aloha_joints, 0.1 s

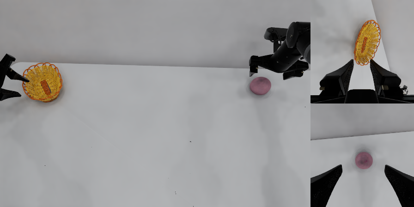R joints -2 139 -126 -1 57 3, 576 -335 91, 34 -2 -94, -7 -100 0, 100. L joints 31 125 -91 -46 54 2, 469 433 97, 47 -34 -82, 66 -48 58, 45. Camera 16 -6 636, 61 4 -79, 6 -100 0
[0.539, 2.180, -1.593, -0.796, 0.946, 0.029, 0.45, -0.042, 2.419, -2.198, -0.013, 1.002, 0.044, 1.00]

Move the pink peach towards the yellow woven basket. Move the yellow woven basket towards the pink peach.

[0.531, 2.236, -1.552, -0.855, 0.870, 0.102, 0.44, -0.049, 2.479, -2.192, -0.011, 0.934, 0.036, 1.00]
